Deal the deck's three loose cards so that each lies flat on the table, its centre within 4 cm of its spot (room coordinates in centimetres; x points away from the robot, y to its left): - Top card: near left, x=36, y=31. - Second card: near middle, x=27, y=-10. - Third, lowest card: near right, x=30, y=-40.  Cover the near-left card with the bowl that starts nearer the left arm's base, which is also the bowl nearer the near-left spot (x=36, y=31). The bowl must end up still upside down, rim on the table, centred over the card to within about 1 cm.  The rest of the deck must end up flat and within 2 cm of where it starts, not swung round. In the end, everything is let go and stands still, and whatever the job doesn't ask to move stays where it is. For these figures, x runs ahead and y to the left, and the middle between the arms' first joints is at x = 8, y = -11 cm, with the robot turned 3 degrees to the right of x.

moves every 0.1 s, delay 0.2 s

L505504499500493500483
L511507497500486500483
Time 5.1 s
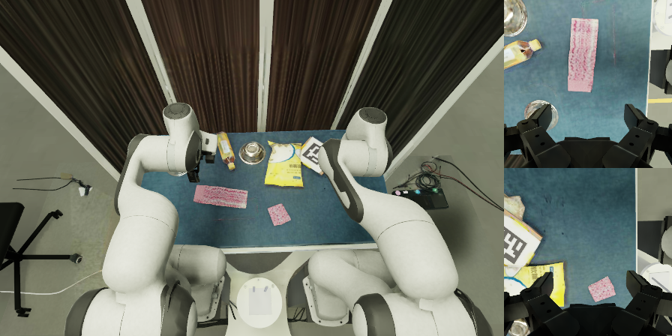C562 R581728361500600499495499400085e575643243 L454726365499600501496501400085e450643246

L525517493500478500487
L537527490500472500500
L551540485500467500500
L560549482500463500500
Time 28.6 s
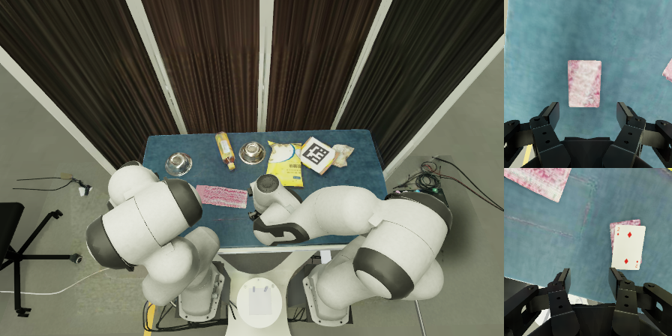C562 R515778338501600501594499534047e574635278 L405783349503600496595498532068e452635289

R532471507498527499510 L541482499493499498500
R550465511497533498500 L564483499490498499500
R564462513496537497500 L580486499488497501500
R577467515496541498500 L589490498488497504500
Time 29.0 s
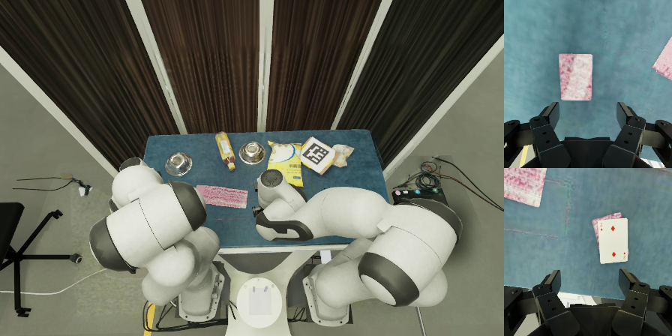C562 R522774340504600498598497517068e577635274 L411781348507599490595497532068e455635287

R584474516496542498500 L591493496490497507500
R588481516498544499500 L590495494494497509500
R590485516500545499500 L589495494497497510500
R590488515503545499500 L587495493502496510500
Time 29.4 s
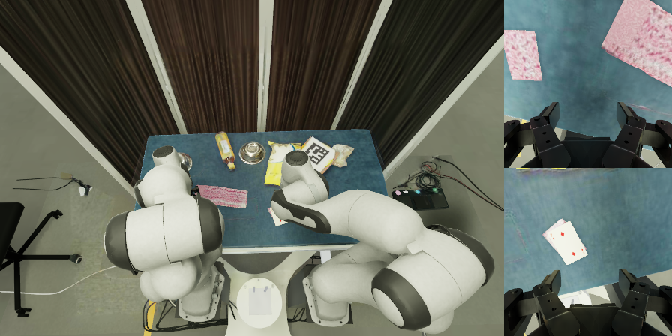C562 R544765346505599491597494478068e583637262 L437779350505598478594502533068e462636282

R589488515505545499500 L586495494506496510500
R588488514509545499500 L585495495510496507500
R587487515511545499500 L585495496514496505500
R587487518510543498500 L585497499517495500500
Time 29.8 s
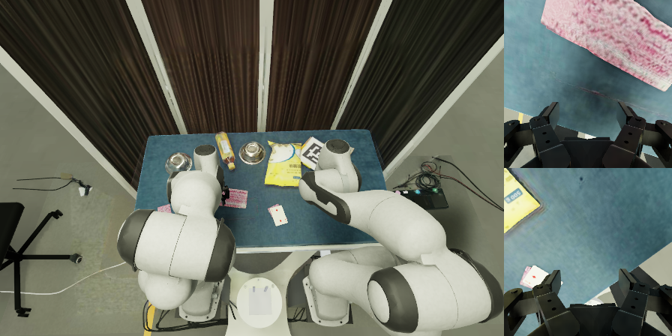C562 R572761353501600491578494438068e582638256 L465779350498598478593510535068e468637277

R587487520507542498500 L585497500519495496500
R587488522504539498500 L584498500516495496500
R588489525502537498500 L584499499511495497500
R582493526500533498500 L581502499506495498500
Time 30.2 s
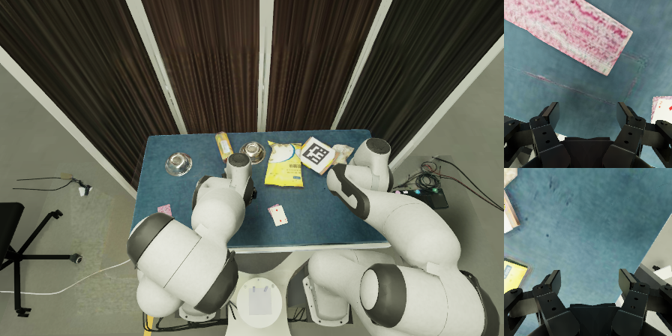C562 R597756357499600499545500411068e579639254 L493778350498600493592505538068e471638270

R576497525499530499500 L580505500502495497500
R564500523498522499500 L568515502500495498500
R554501521498515499500 L558523504499495497500
R540502518499509499500 L541531503497495495500e525508550
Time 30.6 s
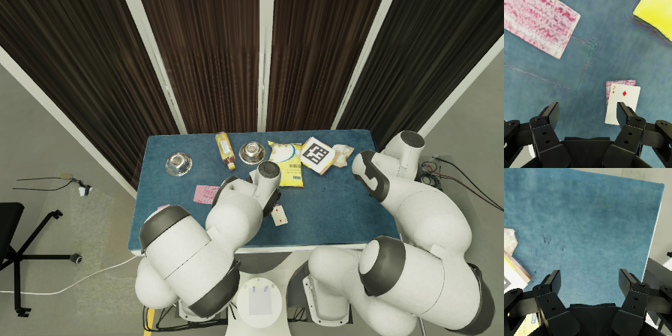C562 R619752362499600502515502401068e579637262 L516778350496600502592503540068e472639274

R529502515499506499500 L530537500496495492500e543516524
R518503511500504500500 L520542496496496493500e560521498
R511503509 L512547492497497497500e578526477
R507503507 L507547491e589527460
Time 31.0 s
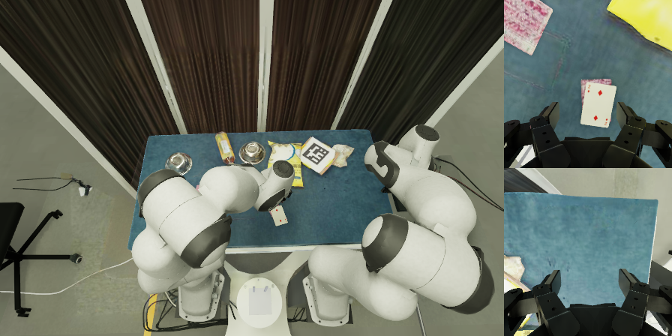C562 R631751365500600500506500400068e581636270 L525781353499600502591500542068e468638293

R505502507 L504544493e595527448
R505502506 L502537497502499502500e592525440
R505502506 L502529501503499502500e587523435
R505502506 L501522503503499501500e581521433
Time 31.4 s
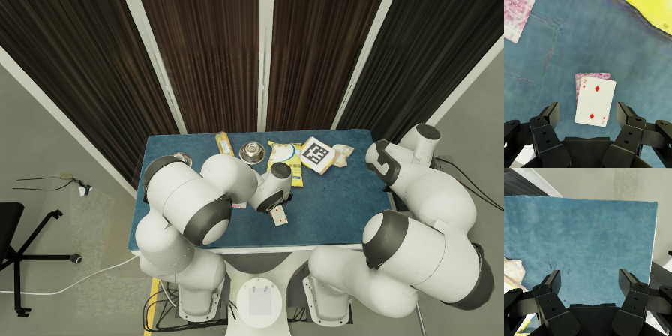C562 R632752366500600500506500400068e582636272 L528788351502600498590500544068e468640302

R505502506 L502515506504500501500e574519432
R505502506 L502510508505501500500e566517434
R504502506 L504505510505502500500e558515437
R503502505 L505501511506502499500e550514441
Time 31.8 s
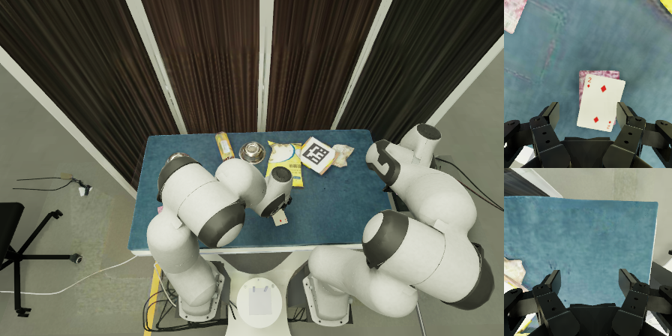C562 R632752366500600500505500400068e582636272 L527794348500600495589502546068e476642301

R502502504 L507497512506502499500e541512448
R501501503 L509494512506503499500e531509456
L509493510505503500500e521507467
L507495506504502500500
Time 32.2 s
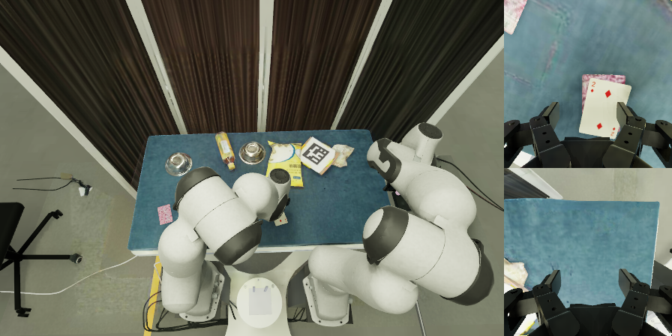C562 R633752367500600500504500400068e582635274 L526796349500600496589502546068e485643294

L503499503
hold
hold
hold
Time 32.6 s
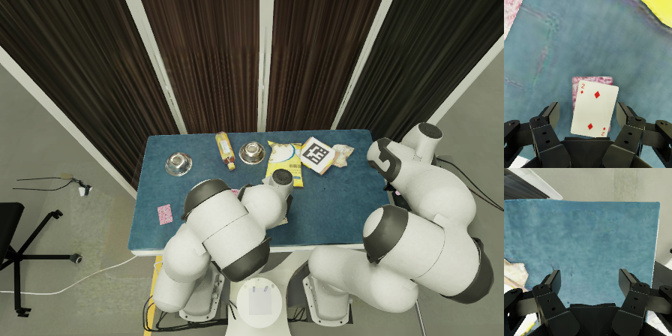C562 R633752367500600500504500400068e582635274 L528794351500600501589499545068e489645288

R498500500
R498500499
R498500499
R498500499
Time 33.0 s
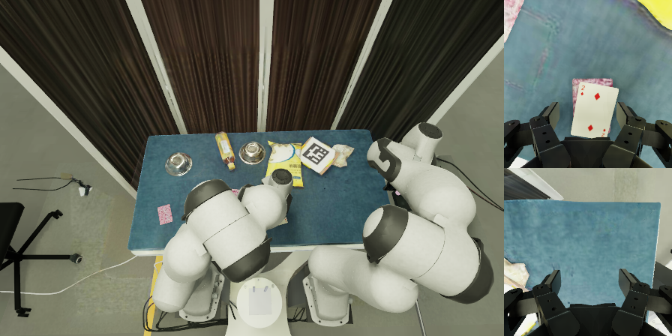C562 R633752368500600501504501400068e582635274 L528794352501600501589499545068e489645288

R498500499
R498500499
R498500499
R498500499
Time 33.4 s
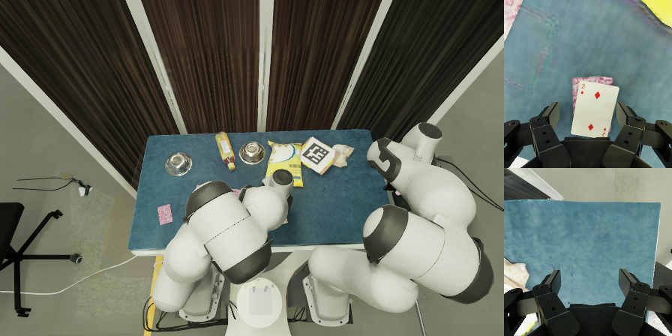C562 R633752368500600501504501400068e582635274 L528795351500600501589500545068e490645287

R498500499 L501504500
R498500499 L502508499
R499500499 L503513499
L503517499
L503517501
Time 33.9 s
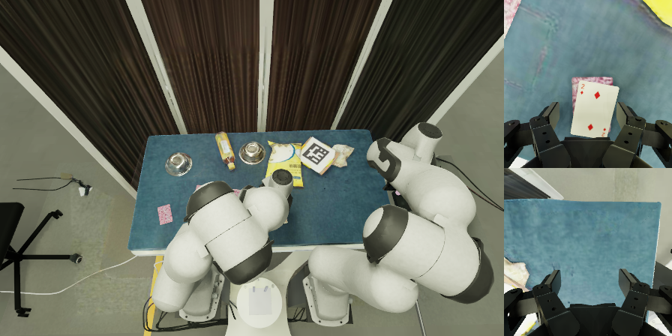C562 R633752368500600501504501400068e582635274 L528795351501600501589499545068e490645287

L502516503
L501513505
L501511505
L501509506
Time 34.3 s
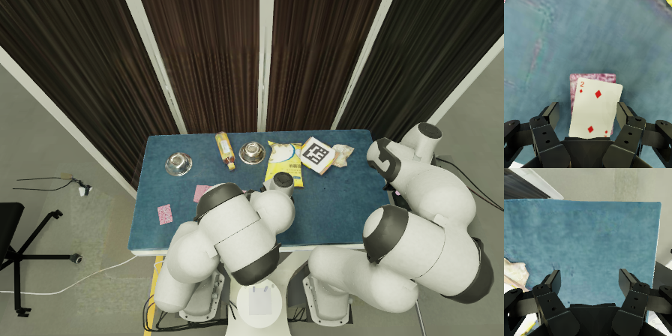C562 R633752368500600501504501400068e582635274 L529799349500600499589500545068e495648287

L501508506
L501506506
L500505505
L500504505
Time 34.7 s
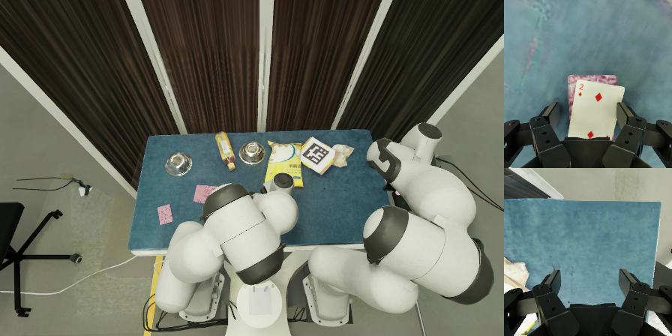C562 R633752368500600501504501400068e582635274 L529802350500600499589501545068e498650287

L499503504
L499503504
L499503504
L499503504
L499503504
L498503503
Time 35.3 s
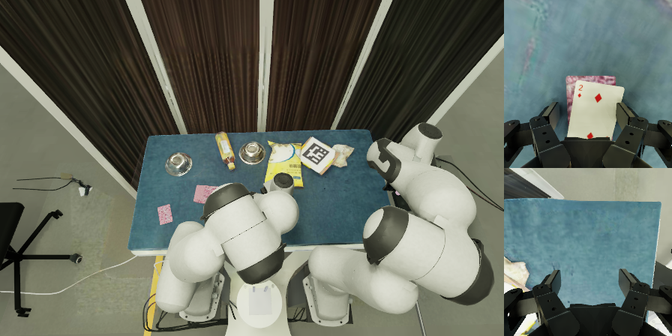C562 R633752368500600501504501400068e582635274 L530802350500600499589500545068e498650288

L498502503
L499502503
L499502503
L499502503
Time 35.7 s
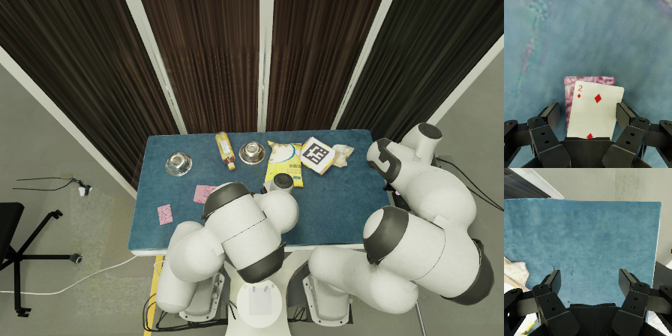C562 R633752368500600501504501400068e582635274 L530802350500600499589500545068e498650288

L499502503
L499502503
L499502503
L499502503
L499502503
L499499503
L499496503
L499496503502500500478
L499496503502500500478
L498494503501500500482
L499494502501500501492
L499490500
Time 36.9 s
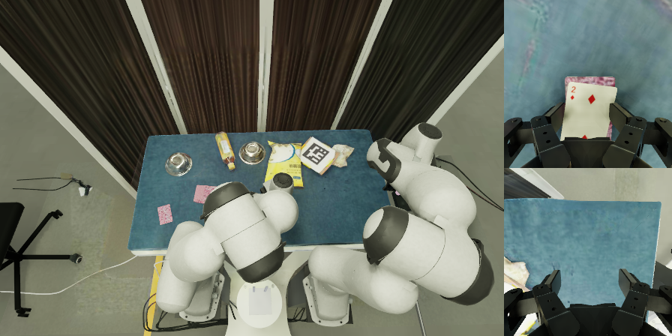C562 R633752368500600501504501400068e582635274 L529802350501600499589500545050e498650288

L499485500
L498476499
L498468496
L498469492
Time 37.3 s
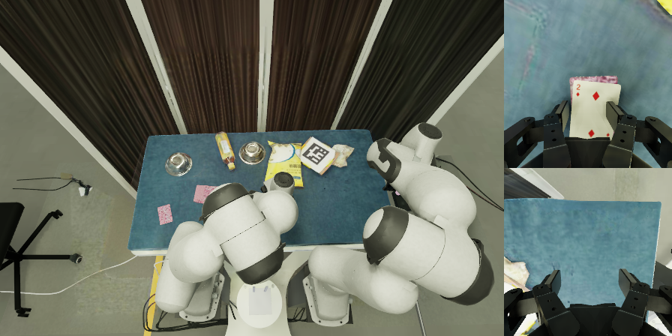C562 R633752368500600501504501400068e582635274 L530800352500600501590500544046e497649287

L498472487497498498500
L496482484496498498500
L495490484496498499500
L495495485496498499500
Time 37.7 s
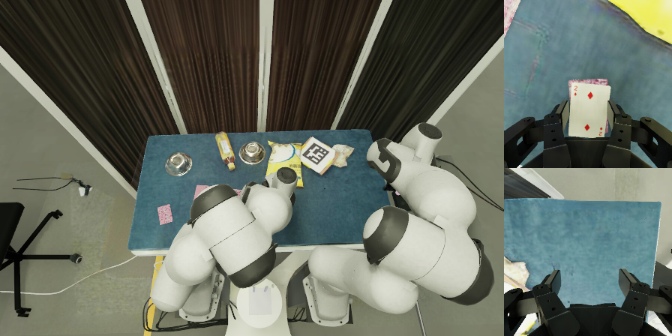C562 R633752368500600501504501400068e582635274 L530793355499600504590499543046e492646285

L495497487496498500500
L496497488497498500500
L496497488497498500500
L496497489497498500500
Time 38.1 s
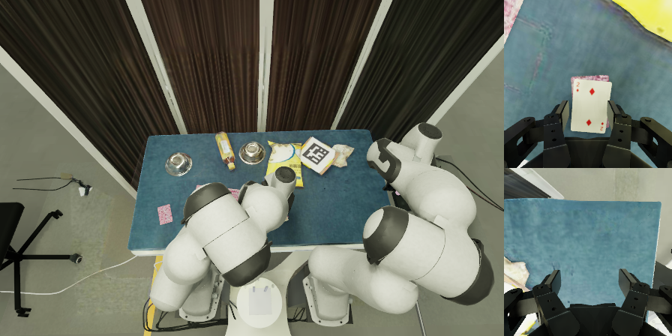C562 R633752368500600501504501400068e582635274 L530792354500600503590499543046e489645286

L496497489497498500500
L497497489497498500500
L497496489497498500500
L497496489497498500500
L497497489497498500500
L497497489497498500500
L496497489497498500500
L496497489497498500500
R494502499499494500460 L496490490497500500522
R488503498499487500460 L495484491497503500522
R471507497500480500460 L491468492497506499518
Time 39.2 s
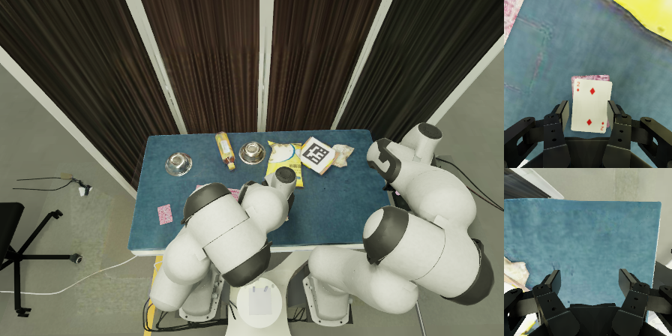C562 R633752367500600501505501400066e582635274 L530791354499600503590499543048e489644285

R456510496500476500460 L488456492496508499509
R437513493500471499460 L477449491494510498500e346480584
R423513490501468499464 L467448488492512497500e327491586
R415514488501465499474 L445448493491515496500e310504576
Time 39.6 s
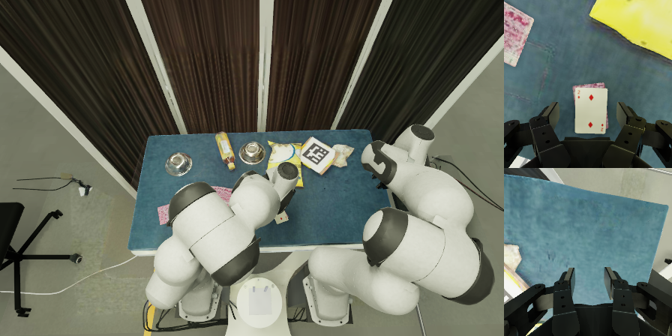C562 R626755367499600500523500403031e582636273 L528783358496600507593501536068e480641287

R412514486502463498484 L430438504493517493500e297517552
R413514485502461498494 L418430517496518489500e295530520
R414514485502459498500 L412429522498517487500e305542488
R415515485501458499500 L414434518498517485500e327551462
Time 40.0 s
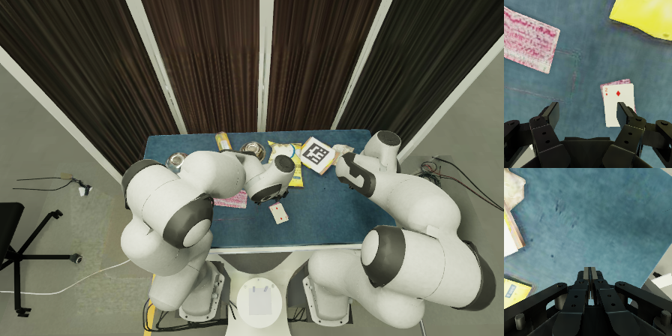C562 R601761364498600498555500416001e581636268 L515777357488599501597512522068e452638299

R416516486499458499500 L421443510498518486500
R416517487499459500499 L426454504499518489500
R415518488499459500499 L429462502500518493500
R420520489500460500499 L436469503501516495500
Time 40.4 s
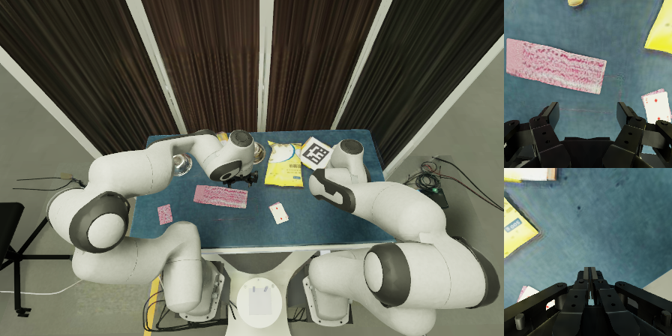C562 R575766360499600498585499447001e582636265 L486759366495600499600505506068e412647292

R424523490501460500499 L442473504501515497500e459537454
R434525492501462500499 L451478505502512498500e472528463
R442527493502464500499 L458481506502509499500
R452532495501467500499 L469486504502506500500
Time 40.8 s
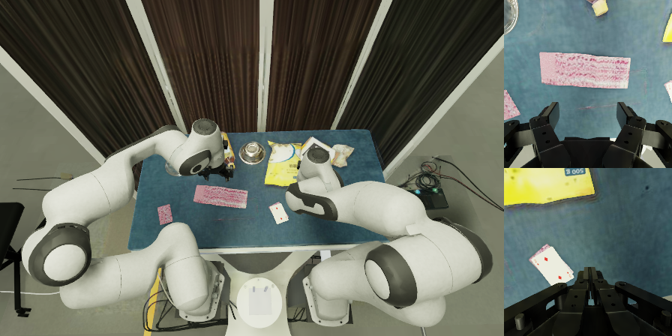C562 R551771356500600499599500486001e582636270 L466750369500600499600500492068e395658277

R458537495500469500499 L478490502501504501500
R468539496499472499499 L488494500501503501500
R475540498499475499499 L493497499
R482535501499483499499 L496499498
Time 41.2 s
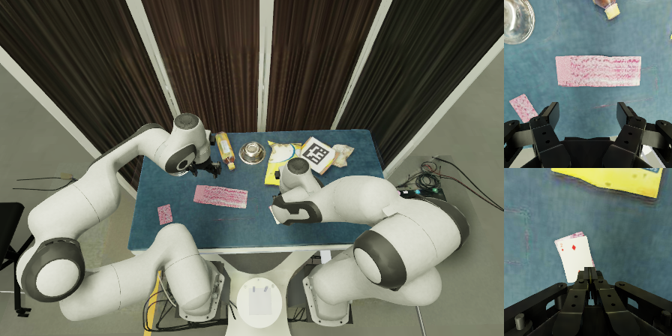C562 R537779353499600501598501520001e576635281 L456745370501600499599499487068e393661271

R486529503499489499499 L497500497
R490523504499494499499 L497500497
R491518504499497499499 L497500498
R492512504 L497500498
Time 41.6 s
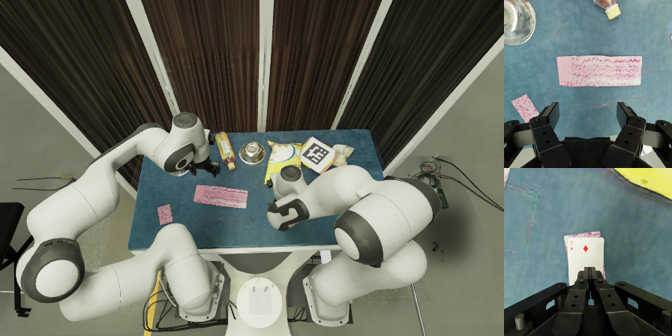C562 R534788352499600500593501535001e569636291 L456745370501600499599499486068e392661270

R491507503 L497500498
R491504503 L497500498
R491502502 L497500498
R492501502 L498500497
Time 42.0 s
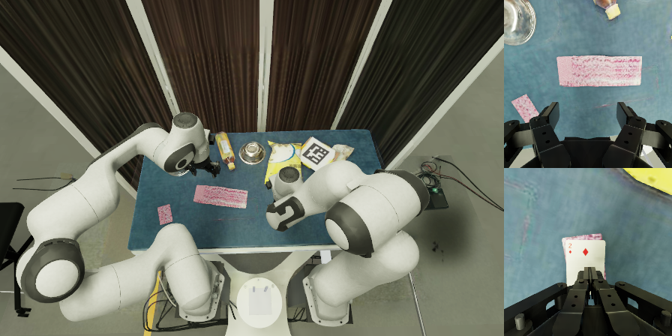C562 R534792352500600500593500537001e566638296 L456745370501600499599499486068e392661270

R492501501 L500500497
R492501501 L502500497
R492501501 L503501497
R492501501 L503502497
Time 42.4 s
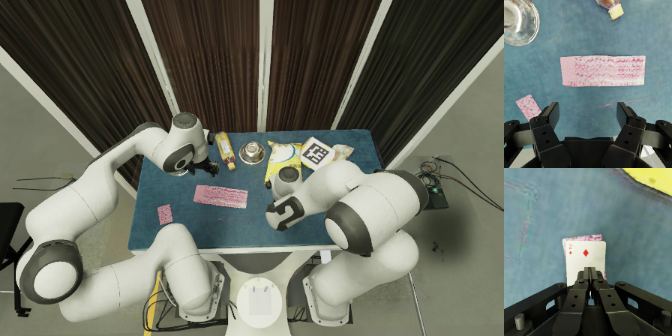C562 R533792352500600500593500537001e566638296 L454744370500600500599500485068e392662270

R492501501 L503502497
R493502501 L503502497
R496502501 L502502498
R498502501 L502501499
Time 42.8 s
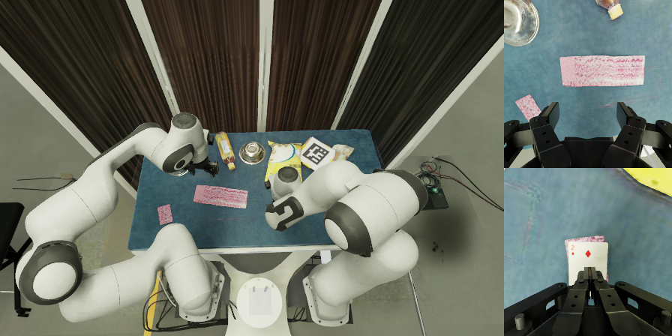C562 R533792353500600500593500538001e565638296 L455744370500600500599500485068e391663270

hold
hold
hold
hold
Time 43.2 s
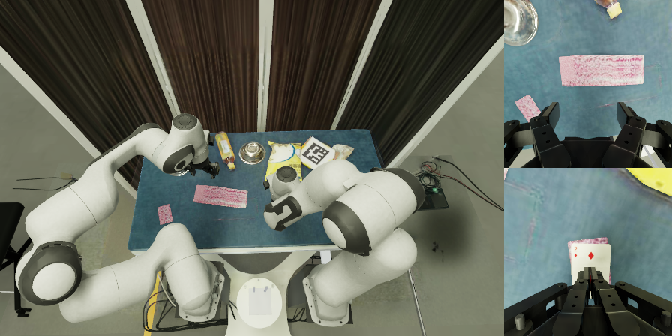C562 R531793353500600500592500538001e564638297 L455745370500600500599500484068e391663270

R500505500
R500511500
R500515500
R500517500
R500516500
R500514501
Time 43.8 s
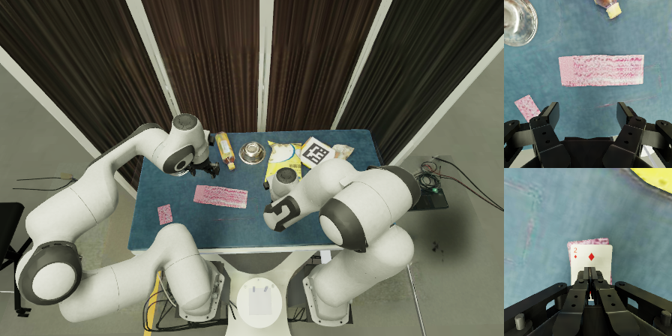C562 R531795353500600500593500538001e563639299 L455745370500600500599500484068e391663270

R500511501
R500510502
R501508502
R501508501
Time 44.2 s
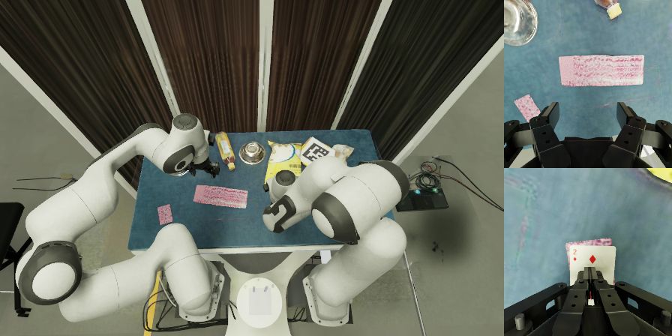C562 R531798352500600499593500538001e560641303 L455745370500600500599500485068e391663270

R504508500
R507508499
R513508497
R519508495
